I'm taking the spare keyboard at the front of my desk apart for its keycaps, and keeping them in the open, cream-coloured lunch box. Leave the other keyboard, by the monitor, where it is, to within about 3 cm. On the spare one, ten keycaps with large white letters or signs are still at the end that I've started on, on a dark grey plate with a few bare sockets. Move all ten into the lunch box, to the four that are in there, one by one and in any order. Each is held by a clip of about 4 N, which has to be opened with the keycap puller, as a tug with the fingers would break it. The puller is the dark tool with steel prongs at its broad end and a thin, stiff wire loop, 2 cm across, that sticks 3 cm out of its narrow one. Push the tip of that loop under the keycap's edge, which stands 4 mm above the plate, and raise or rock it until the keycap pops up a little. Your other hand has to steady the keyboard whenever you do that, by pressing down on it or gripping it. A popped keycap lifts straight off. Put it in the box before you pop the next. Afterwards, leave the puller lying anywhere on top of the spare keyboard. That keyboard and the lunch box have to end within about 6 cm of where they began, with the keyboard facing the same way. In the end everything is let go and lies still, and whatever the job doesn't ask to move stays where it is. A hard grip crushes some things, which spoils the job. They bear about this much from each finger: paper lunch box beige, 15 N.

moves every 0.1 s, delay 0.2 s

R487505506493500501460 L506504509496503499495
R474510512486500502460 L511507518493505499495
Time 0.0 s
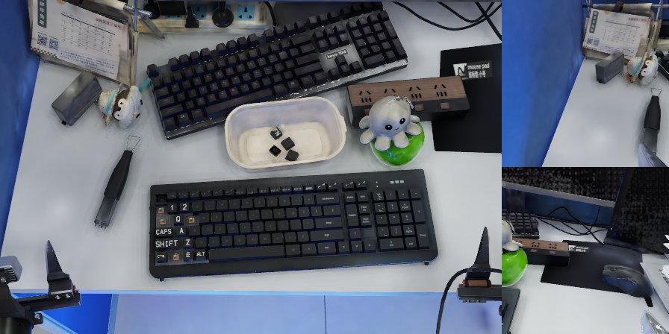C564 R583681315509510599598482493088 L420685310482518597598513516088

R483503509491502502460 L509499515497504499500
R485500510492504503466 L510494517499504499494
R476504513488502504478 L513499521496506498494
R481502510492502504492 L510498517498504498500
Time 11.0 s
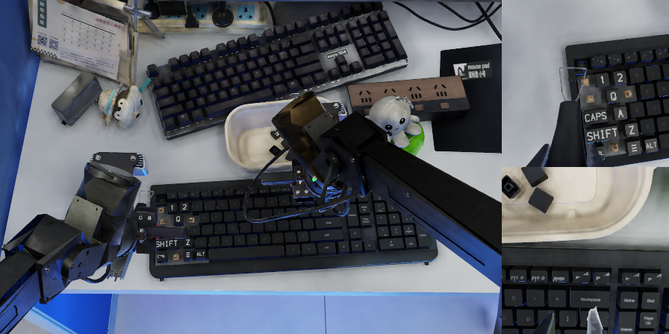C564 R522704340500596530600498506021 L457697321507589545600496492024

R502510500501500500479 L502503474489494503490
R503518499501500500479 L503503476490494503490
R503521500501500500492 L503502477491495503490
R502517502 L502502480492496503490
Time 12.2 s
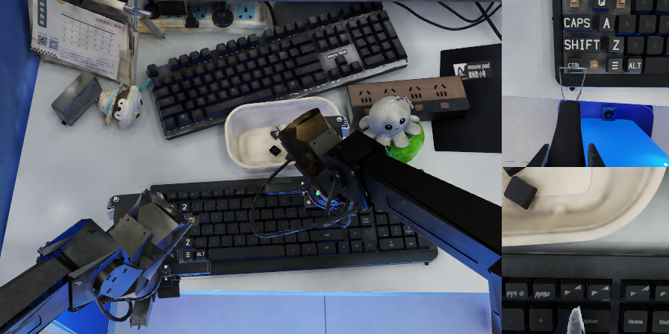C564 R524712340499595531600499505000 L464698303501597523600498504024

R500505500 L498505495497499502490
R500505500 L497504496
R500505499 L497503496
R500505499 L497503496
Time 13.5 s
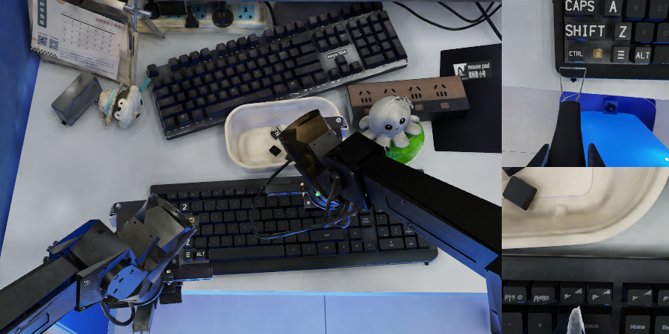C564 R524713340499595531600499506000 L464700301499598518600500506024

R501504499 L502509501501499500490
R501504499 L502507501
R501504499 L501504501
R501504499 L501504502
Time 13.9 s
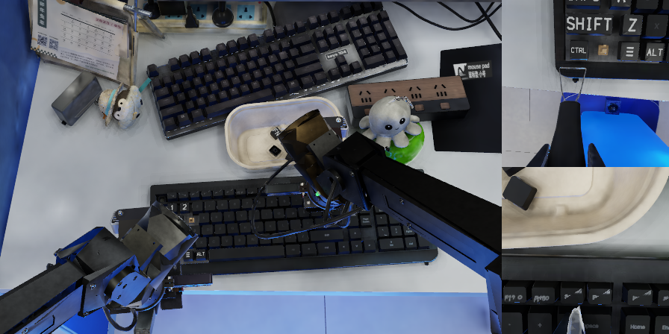C564 R524713340499595531600499506000 L464704300498598518600501506024

R501504499 L500506502
R500504499 L500507502
R501504499 L501504502
R501504499 L501501502
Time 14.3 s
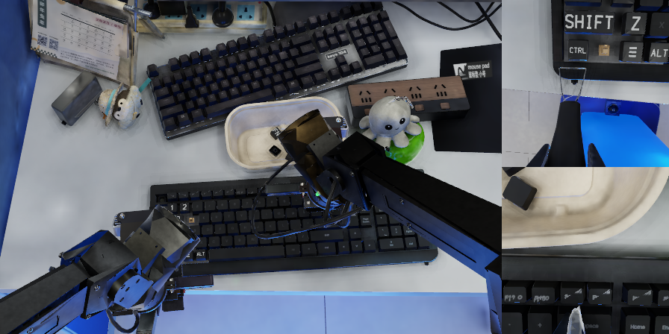C564 R524713340499595531600499506000 L464706300498598518600501507024

R501504499
R501504499
R501504499
R501504499
R501504499
R501504499
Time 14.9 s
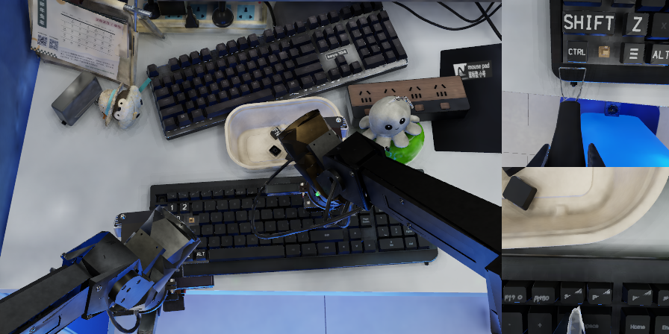C564 R524713340499595531600499506000 L464707300498598518600501507024

R501504499
R501504499 L500500502
R501504499 L501499503
R501504499 L501499505
R501504499 L501499506
R501504499 L500500505
R501504499 L501501504
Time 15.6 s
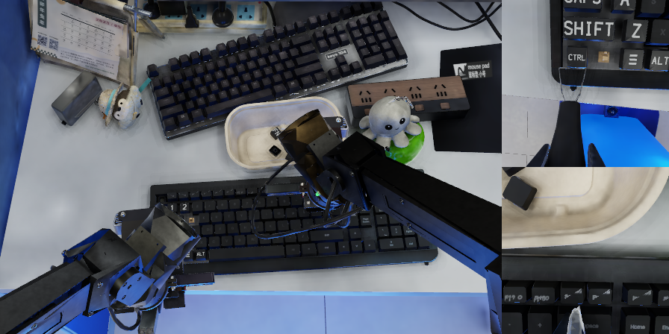C564 R524713340499595531600499506000 L464707301498598518600501508024

R501504499 L502500503500500502490
R501504499 L503500502500500504490
R501504499 L504500502501500510490
R501504499 L506499503500500514490
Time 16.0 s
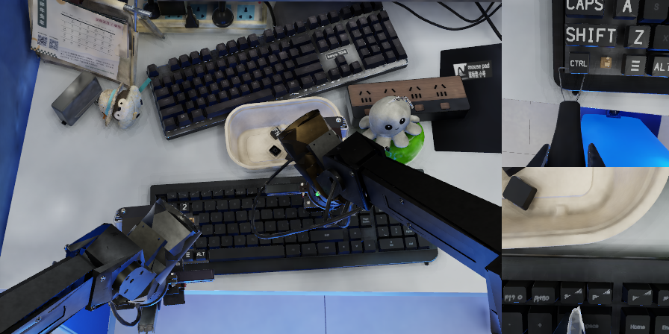C564 R524713340499595531600499506000 L463707302496598518600503507024

R501504499 L506499503500499516490
R501504499 L506500502500499516490
R501504499 L506500502501499516490
R501504499 L506500502500499516490
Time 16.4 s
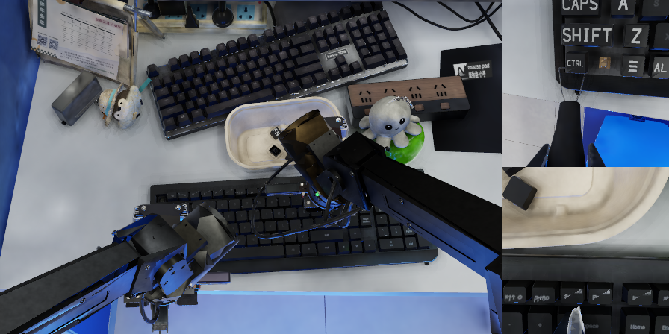C564 R524713340499595531600499506000 L465707302477596516597522506024

R501504499 L504500502501499510490
R501504499 L502500502501499503490
R501504499 L501501502
R501504499 L501500502
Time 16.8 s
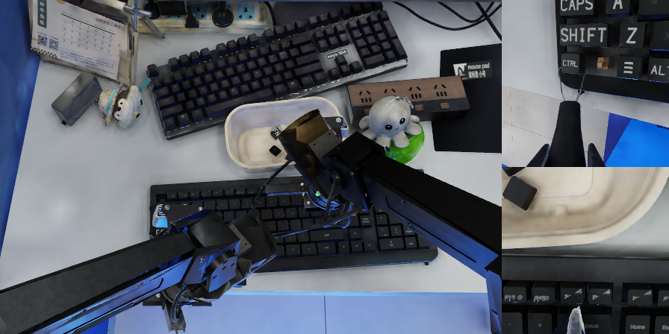C564 R524713340499595531600499506000 L467707302461591516592538506024

R501504499 L501500502
R501504499 L501500502
R501504499 L501500502
R501504499 L501500502
R501504499 L499500500501500493490
R501504499 L497500497502500486490
R501504499 L497500494501500483490
R501504499 L497500491501502483490
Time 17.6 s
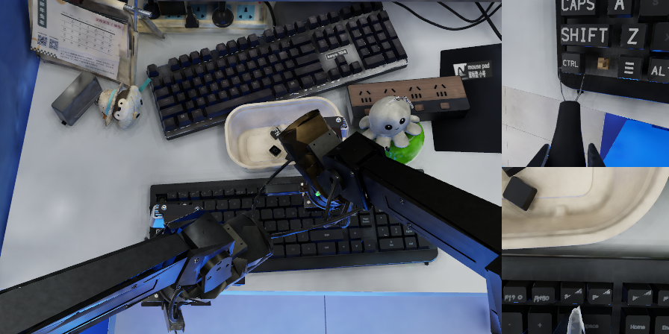C564 R524713340499595531600499506000 L466707302466593516594533508024

R501504499 L497499490500502483490
R501504499 L497498490499502483490
R501499499 L499495492498502487490
R501495499 L500493493498503491490
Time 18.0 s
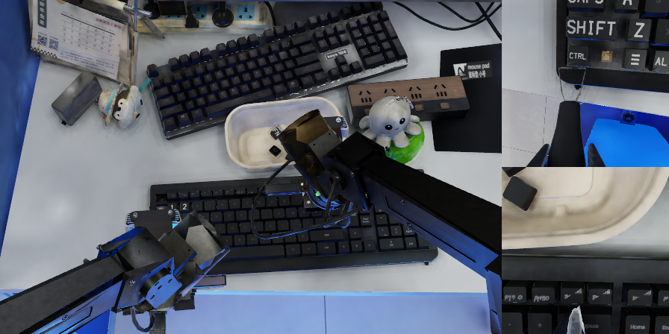C564 R524713340499595531600499506000 L464706300487597520599511510024

R489488494499500500521 L500491494498503495490
R477481490500500500521 L500489493498502498490
R470479488501500500515 L500489493
R470488487502501499500 L489493493
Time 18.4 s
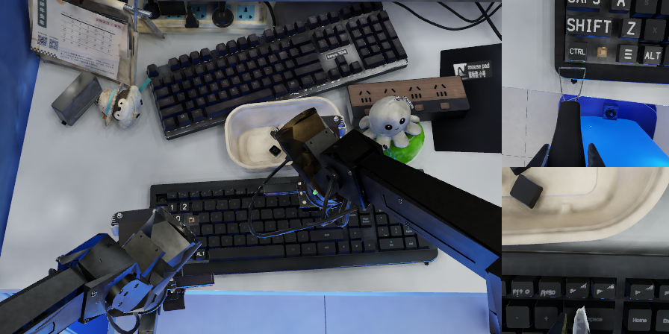C564 R521711339499595531600499507013 L464703300498598521600500509024

R470495487502502499500 L477498492
R467498486502502499500 L470500492497502500490
R477497491502502500500 L479501492497503500490
R477497491503502499500 L480501492497503500490
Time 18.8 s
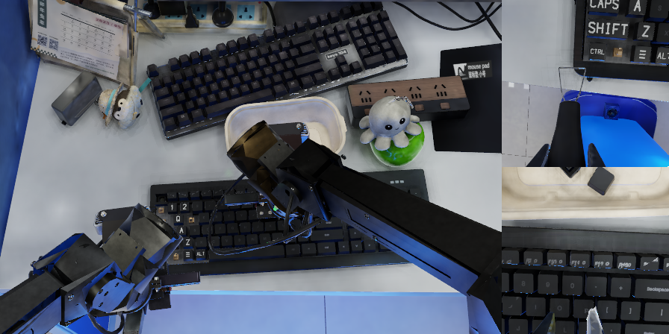C564 R510707335499595533600499508021 L460701299498598521599500510024

R472497490503502499500 L476501492497503500490
R466497487503502500500 L472501492498503500490
R476497490 L481501492498503500490
R478497492503502499500 L481502492497503500490
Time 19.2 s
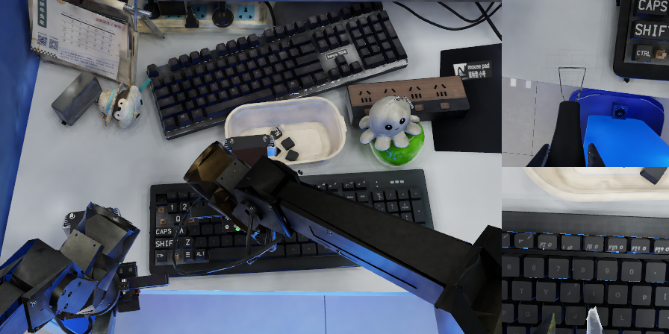C564 R499707331499594535600498508021 L450700299498598521599500510024

R473497491503502499500 L477502492497503499490
R466497487503501499500 L473501492497503499490
R476497490 L482501492498504499490
R478497491503502499500 L483502492498504499490
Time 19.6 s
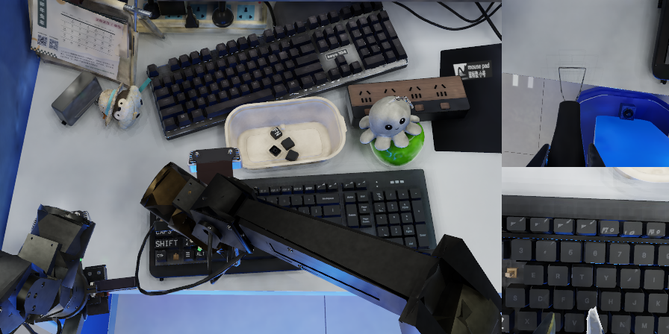C564 R487707327499593538600498507021 L441700298498598521599500511024

R477496492504502499500 L481502493497504499490
R476497490503501499500 L481501493497503499490
R480497490 L486501494498504499490
R487497495502502499500 L491501494498504498490
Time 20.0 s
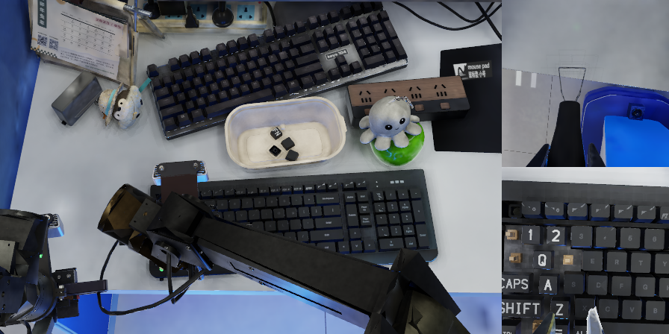C564 R474707322499591541600498508021 L430700297497598521599501511024

R491499496502502499500 L498502495498503498490
R493500497 L502502495498503498490
R494500497 L504501496499502498490
R495499498502501500500 L504501496499502498490
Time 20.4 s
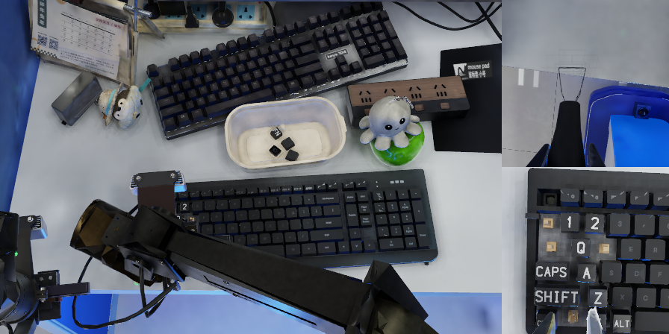C564 R468708320499591542600498507021 L426700296496598520600502510024

R495499498 L504501496498502498490
R494499498 L504501496498502498490
R494499498 L503501497
R496498499 L502500498
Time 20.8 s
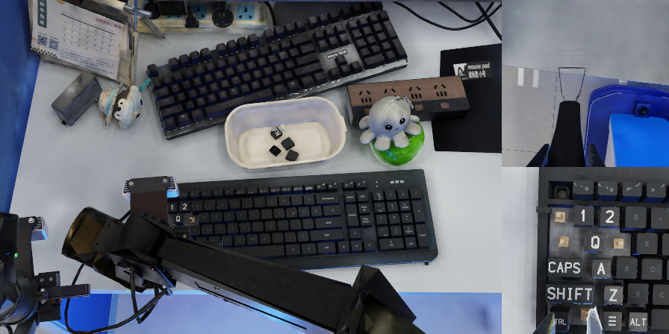C564 R465710319499591542600498507021 L426700295497598520600501509024

R499497500
R501497500
R502496500
R502496501
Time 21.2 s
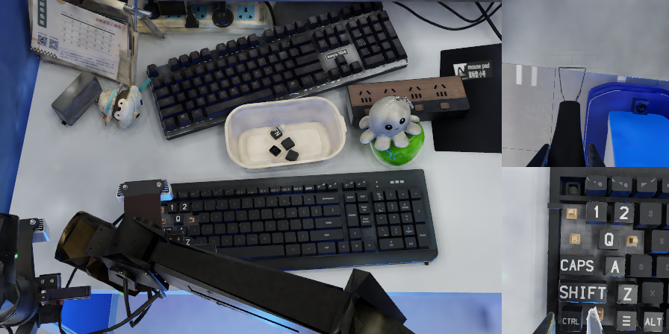C564 R464710318499591542600498507021 L427700295498598519600500508024

R502496501
R502496500
R501497500
R500497500
R500497500
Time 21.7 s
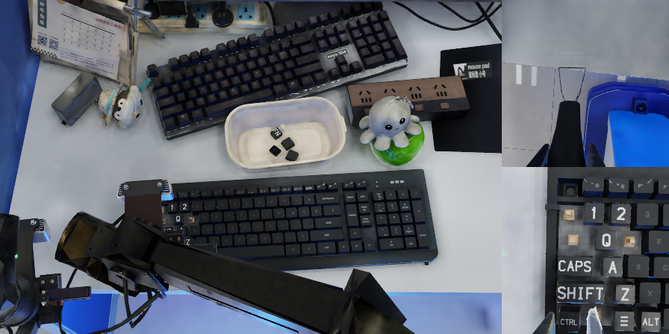C564 R464710318499590543600497507021 L427701295499598519600500508024

R500498500
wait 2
R499500499501500500500
R498502499
R497505499
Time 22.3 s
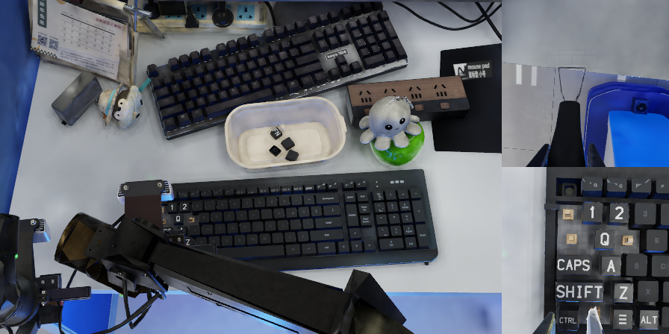C564 R464710318500590543600497506021 L427701295499598519600500508024

R498507500
R499509500
R499510500
R499507500
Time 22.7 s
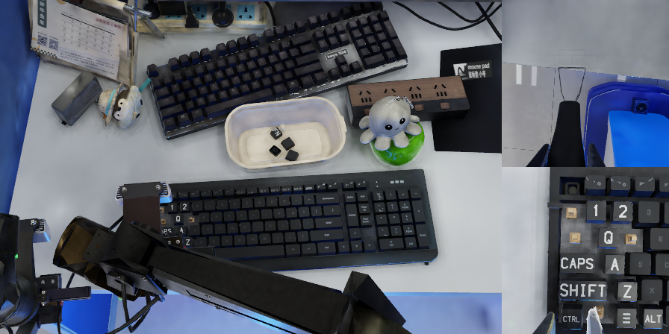C564 R464711318500590544600497506021 L427701295499598519600500508024

R499505500
R500505500
R500504500
R500504500
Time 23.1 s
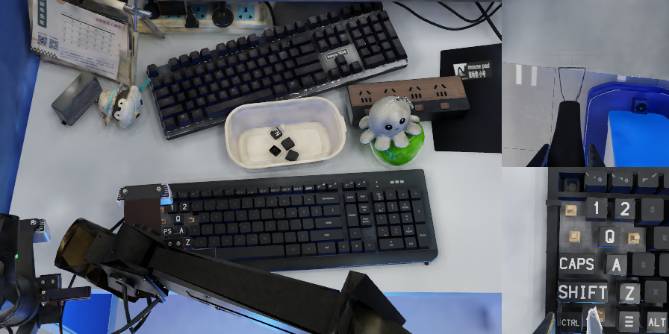C564 R464712317500590544600497506021 L427701295499598519600500508024

R500504500
R500503500
R500503500
R500502500
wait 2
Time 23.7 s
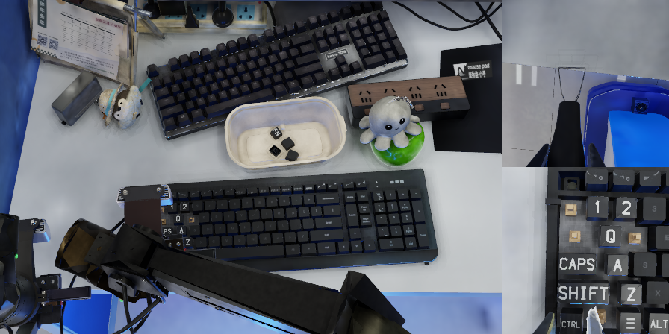C564 R463712317500590544600497506021 L427701295499598519600500508024

hold
R500501500
R500503500
R499503500500500500489
R499501500500501500489
R500500500500501500494
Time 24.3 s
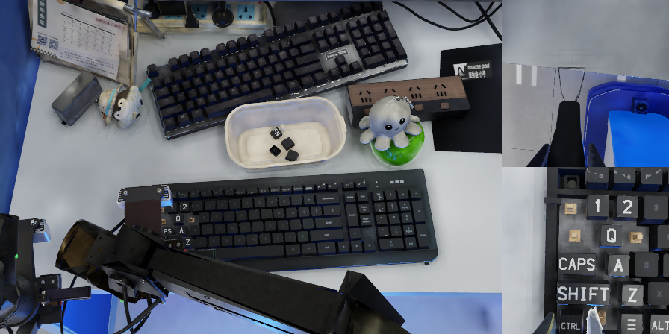C564 R463713317500590544600497506019 L427701295499598519600500508024

hold
hold
hold
R500499500500500500506
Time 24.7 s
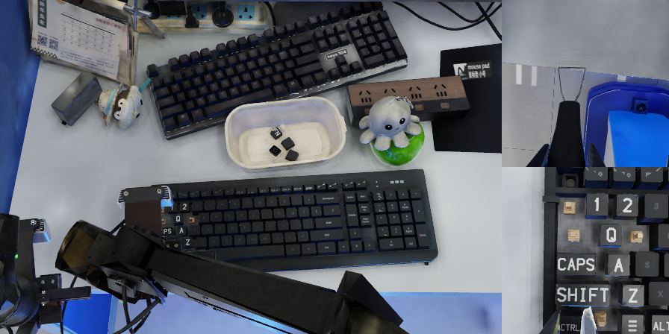C564 R464713317500590544600497506014 L427701295499598519600500508024

hold
R500498500
R500497500
R500495500
R500494500
R500492500
R500491500
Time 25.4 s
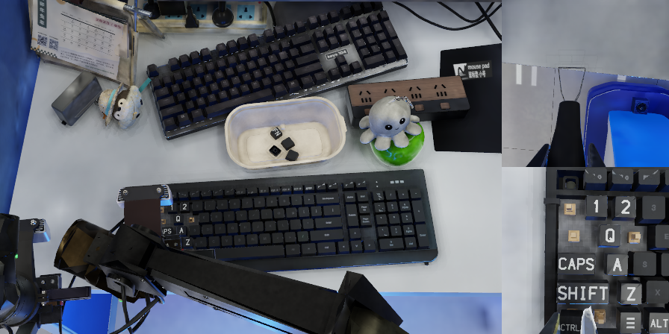C564 R463712317500590544600497506014 L427701295499598519600500508024

R500494500
R501498499
hold
hold
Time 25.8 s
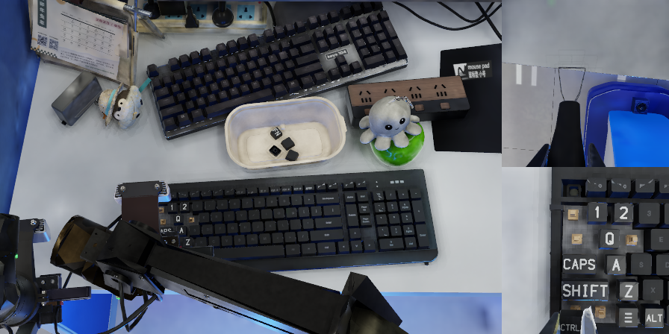C564 R463710318500590544600498506014 L427701295499598519600500508024

hold
R511489514
R520477529
R525479537
R524486536499499501500
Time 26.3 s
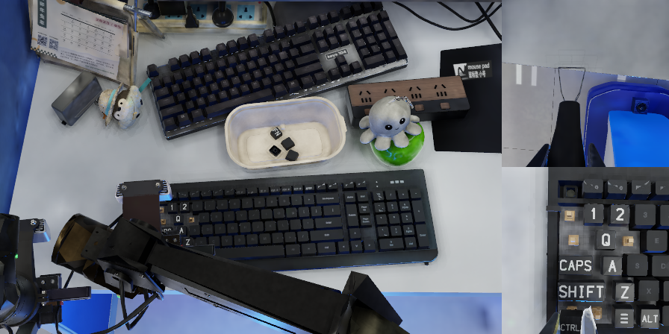C564 R465709320501590544600496505014 L427701295499598519600500508024

R520494531498497501500
R511497518498497501500
R512495520
R514494524
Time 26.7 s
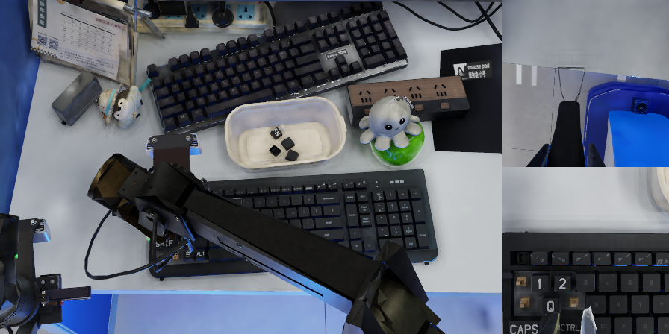C564 R474705334502590543600496504014 L427701295499598519600500508024

R518493531
R514494524
R512493522
R512493524499497502500
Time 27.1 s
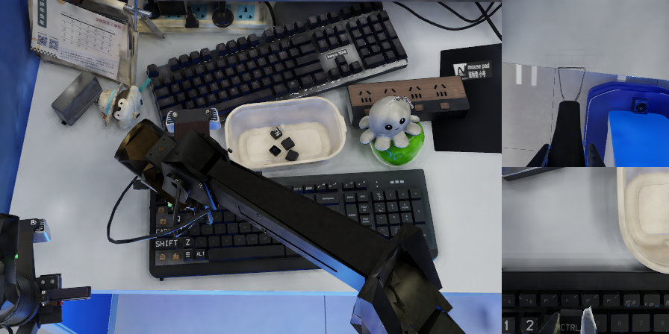C564 R481704343503591542600495504014 L427701295499598519600500508024

R518493531499498502500
R515498523
R514502520
R513500522498498501500
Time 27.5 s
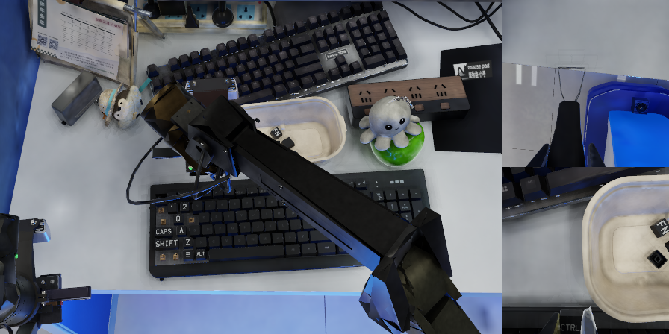C564 R487702353501590543600497504014 L427701295499598519600500508024

R520498529
R517499522
R512510517498498500500
R507518514497497500500
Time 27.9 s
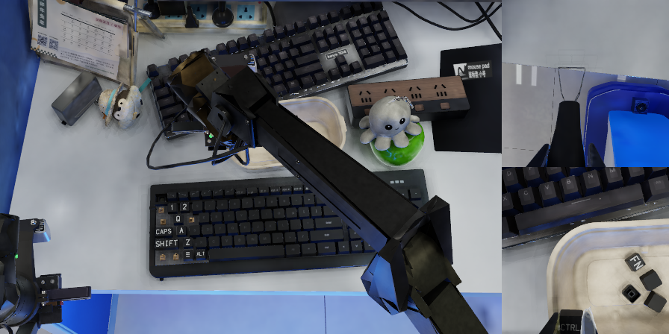C564 R493702363501591542600497504014 L427701295499598519600500508024

R508518515498498501500
R506516510
R500515505
R495512501501498502500
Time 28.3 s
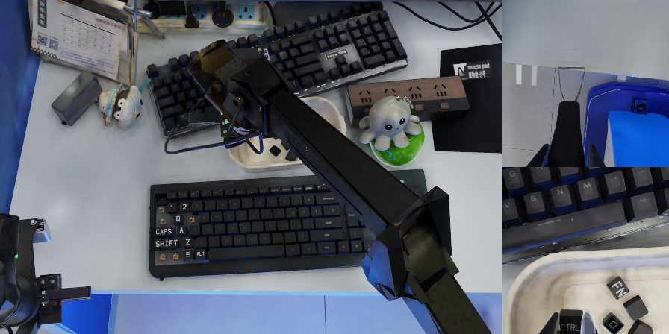C564 R498708368502592539600496504014 L427701295499598519600500508024

R494505502502498503500
R495501502502498503500
R496499502501499503500
R496499501
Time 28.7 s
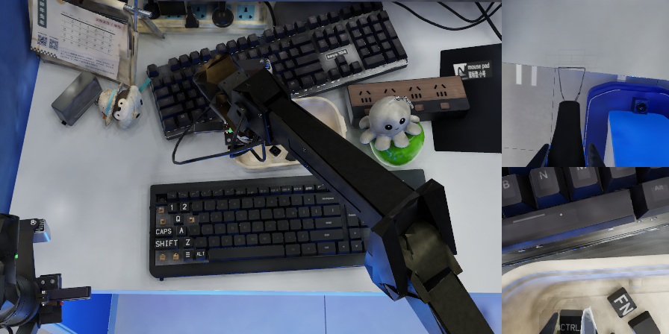C564 R498715368502592539600495505014 L427701295499598519600500508024

R497501501
R497503501
R496502501
R497500501501499502514
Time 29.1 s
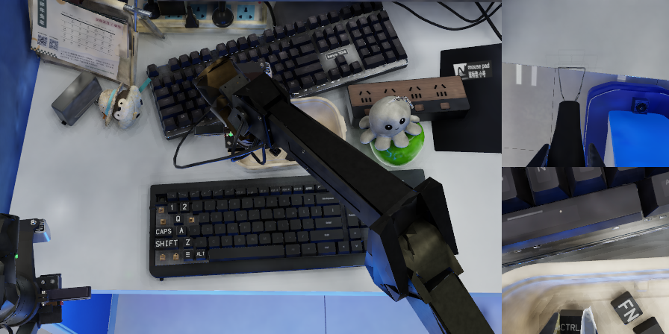C564 R498717368502592539600496505014 L427701295499598519600500508024

R497498501500499502507
R497497501
R497497501
hold
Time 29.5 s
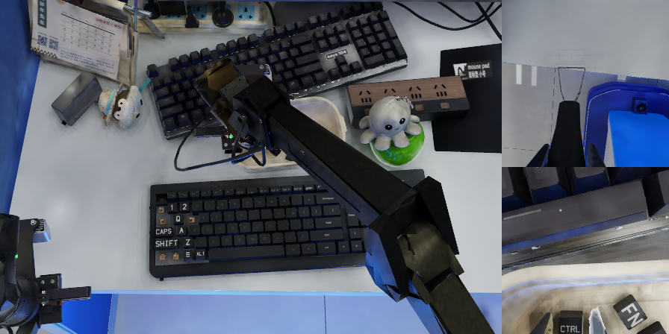C564 R497718369501592540600497505023 L427701295499598519600500508024

hold
hold
hold
hold
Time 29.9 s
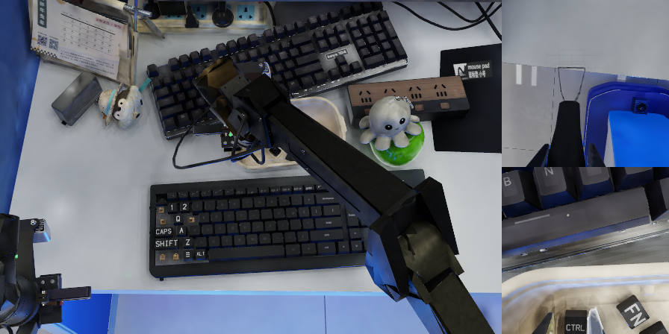C564 R497717369500592540600498506022 L427701295499598519600500508024

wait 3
R500485500 L515501502
R501470499 L529500504
R501464499 L532500505
R510474489499500499495 L531498507502496501490
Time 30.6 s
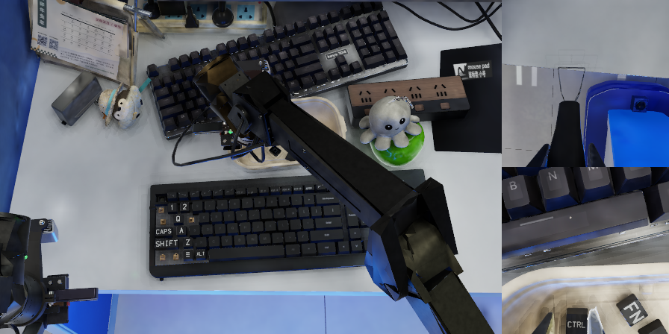C564 R497716369500592539600498506022 L429701295499598518600500506024

R519485478497500499495 L534498507502496501490
R519486479 L532498507502496500490
R518485482500500502494 L531499507502496500490
R521491478499500502494 L533499508502497500490
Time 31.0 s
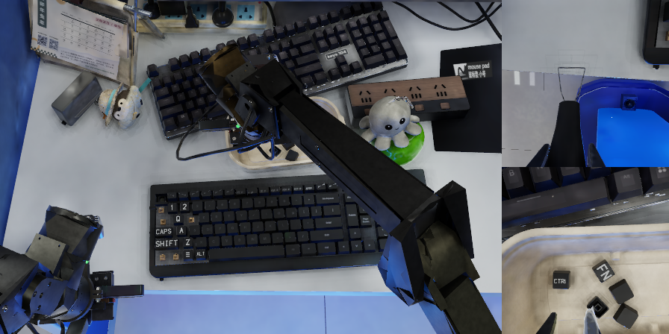C564 R502706363501593536600496506017 L445701296500598518600500504024

R522496477 L532499508502497500490
R522496477499500501500 L533498508502497501490
R522496476 L534498507501497501490
R521497477499500501500 L533498507501497500490
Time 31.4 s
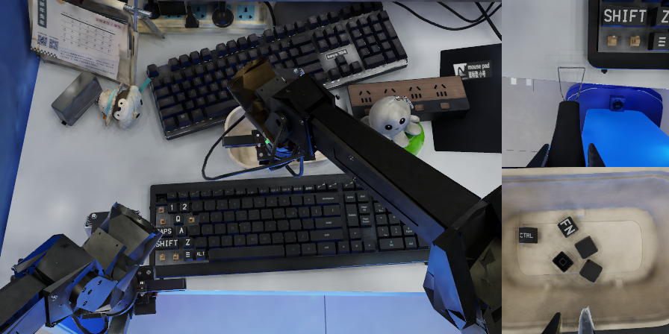C564 R509704355501594534600497506012 L456701298500598518600499505024

R521500478499500502489 L527502507502497500490
R521504478499500501488 L522505506502498500490
R519505480499500501500 L518506506
R510502489 L511503505
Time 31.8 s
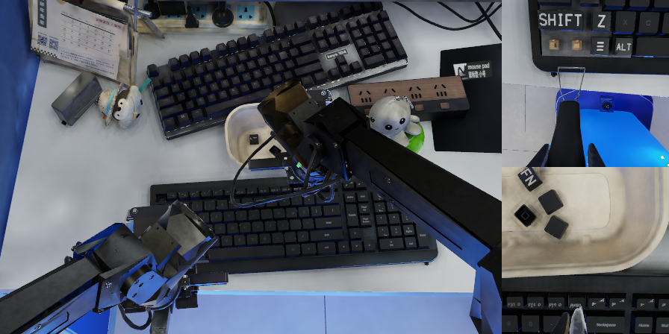C564 R520704344501595531600497506001 L470702300499599517600500506024

R503506496 L504502504
R500512499 L501503504
R500514499 L500504504
R499512501 L499504503
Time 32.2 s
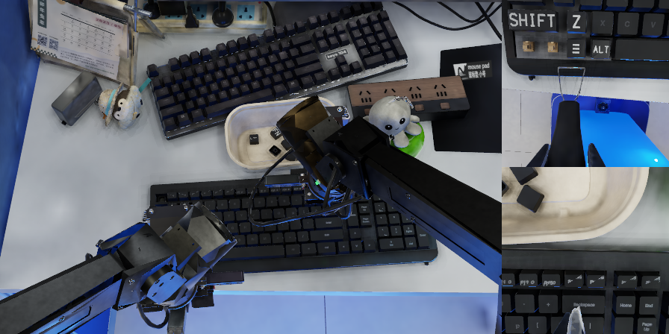C564 R524707340500595530600498506000 L474704300500598517600499507024

R499510501 L499503502
R500508500 L499502502
R500508500 L498503502
R500509500 L499503502
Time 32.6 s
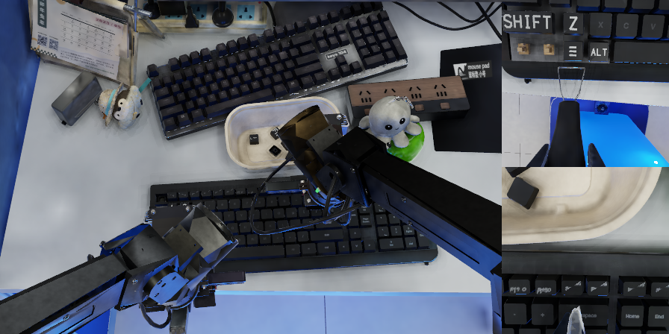C564 R524711340500595530600498506000 L474705301500598518600499507024

R500509500 L499503503
R500506500 L499502503
R500504500 L498502502
R500505500 L498502502
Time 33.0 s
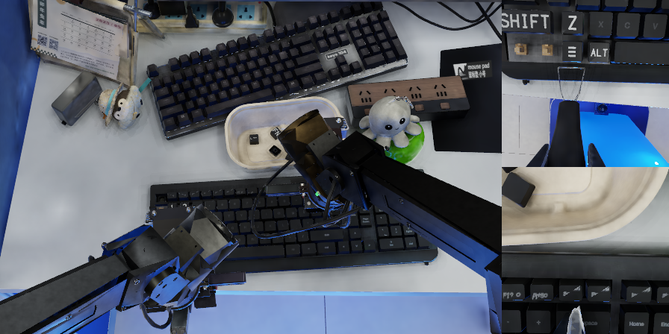C564 R524713340500595531600498506000 L474706301500598518600499507024

R501504499 L498501502
R501504499 L498500503
R501505499 L498500503
R500504499 L498500502
